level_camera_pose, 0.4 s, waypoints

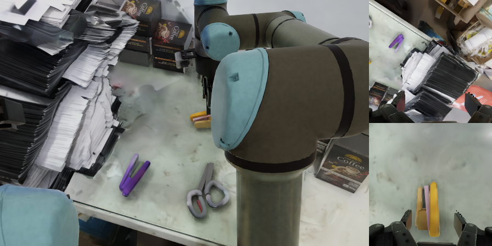R 67 834 695, 2 98 -19, -12 20 97, 65. L -292 453 327, -11 86 50, -96 3 -27, 88. Camera 893, 0 80 60, 100 0 0
R517708424502598481488520597065 L427613332489586550404503473088

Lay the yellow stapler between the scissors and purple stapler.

R517708423502598480488520597065
